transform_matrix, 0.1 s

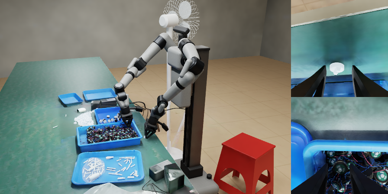R 420 127 50, -16 -1 -99, 7 100 -2, 31. L 338 246 17, 36 -10 -93, 25 97 0, 37. Camera 890 1690 836, -33 -88 -34, -94 35 0
right matrix: -0.984 0.074 -0.163 0.420 0.077 0.997 -0.011 0.127 0.162 -0.023 -0.986 0.050; gripper: 0.031
left matrix: -0.899 0.254 0.356 0.338 0.235 0.967 -0.095 0.246 -0.369 -0.002 -0.929 0.017; gripper: 0.037

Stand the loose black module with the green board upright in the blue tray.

right matrix: -0.983 0.070 -0.168 0.419 0.071 0.997 0.005 0.130 0.167 -0.007 -0.986 0.050; gripper: 0.030
left matrix: -0.899 0.254 0.357 0.338 0.235 0.967 -0.095 0.246 -0.369 -0.002 -0.929 0.017
